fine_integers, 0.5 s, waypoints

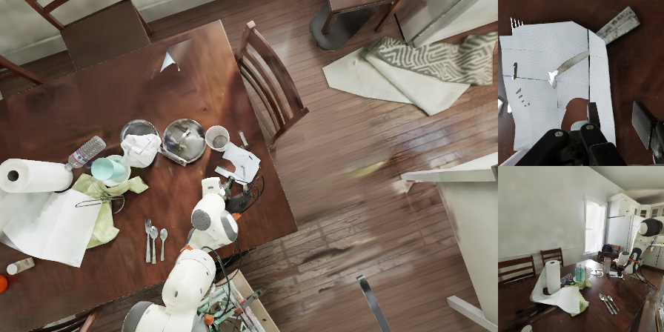R 418 -486 53, 17 -38 -91, -37 83 -42, 31. Camera 380 -548 1429, 4 -3 -100, -56 -83 0
41766,-48579,5309,-6185,29244,-6434,3070

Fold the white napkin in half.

43503,-49730,1711,-6079,29215,-6503,3095
